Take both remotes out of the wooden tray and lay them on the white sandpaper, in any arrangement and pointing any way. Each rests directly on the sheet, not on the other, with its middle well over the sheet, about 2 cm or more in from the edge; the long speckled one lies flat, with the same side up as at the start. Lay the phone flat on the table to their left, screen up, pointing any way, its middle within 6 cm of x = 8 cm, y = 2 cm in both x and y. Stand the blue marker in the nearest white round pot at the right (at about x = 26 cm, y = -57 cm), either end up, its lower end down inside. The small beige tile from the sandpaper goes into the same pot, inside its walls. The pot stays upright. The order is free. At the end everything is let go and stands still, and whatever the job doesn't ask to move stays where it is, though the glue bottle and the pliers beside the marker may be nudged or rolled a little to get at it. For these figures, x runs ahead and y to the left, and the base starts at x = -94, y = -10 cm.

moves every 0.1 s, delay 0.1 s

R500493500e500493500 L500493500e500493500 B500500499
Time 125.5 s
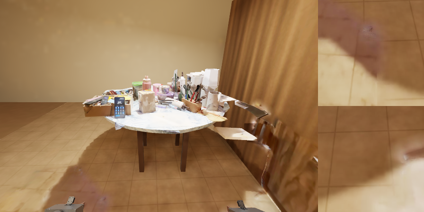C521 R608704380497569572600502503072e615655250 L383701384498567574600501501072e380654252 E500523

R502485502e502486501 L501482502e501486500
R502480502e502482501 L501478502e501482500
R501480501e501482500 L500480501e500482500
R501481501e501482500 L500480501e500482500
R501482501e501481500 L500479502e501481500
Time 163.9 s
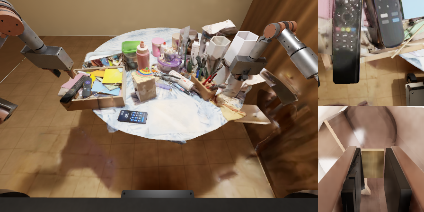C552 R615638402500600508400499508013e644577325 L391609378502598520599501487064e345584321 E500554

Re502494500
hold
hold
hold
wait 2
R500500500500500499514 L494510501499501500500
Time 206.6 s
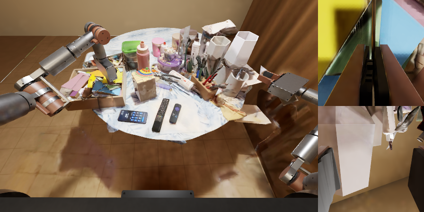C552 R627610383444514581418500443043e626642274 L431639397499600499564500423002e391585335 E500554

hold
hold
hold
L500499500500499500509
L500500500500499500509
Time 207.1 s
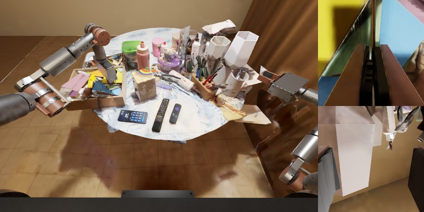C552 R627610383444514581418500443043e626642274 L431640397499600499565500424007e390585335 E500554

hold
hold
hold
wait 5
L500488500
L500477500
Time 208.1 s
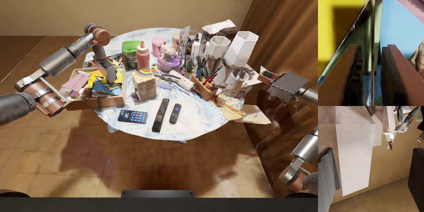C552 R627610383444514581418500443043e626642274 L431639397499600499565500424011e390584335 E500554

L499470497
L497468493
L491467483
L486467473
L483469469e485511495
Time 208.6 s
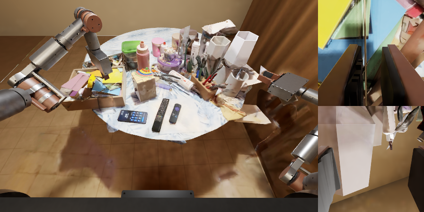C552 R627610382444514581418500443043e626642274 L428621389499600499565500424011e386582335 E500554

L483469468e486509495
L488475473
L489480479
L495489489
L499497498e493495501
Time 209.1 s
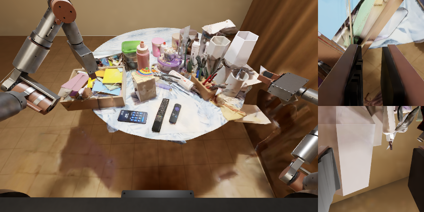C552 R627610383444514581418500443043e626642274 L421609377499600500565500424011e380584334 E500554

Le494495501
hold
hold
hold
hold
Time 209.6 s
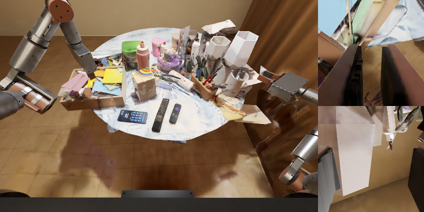C552 R627610383444514581418500443043e626642274 L421610377499600499565500424011e379584334 E500554

hold
hold
hold
hold
hold
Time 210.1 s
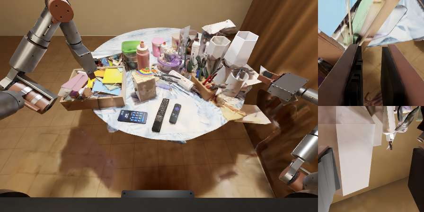C552 R627610383444514581418500443043e626642274 L421610377499600499565500424011e379584334 E500554

hold
hold
hold
hold
hold
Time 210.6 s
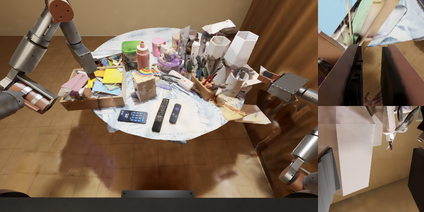C552 R627610383444514581418500443043e626642274 L421610377499600499565500424011e379584334 E500554

done
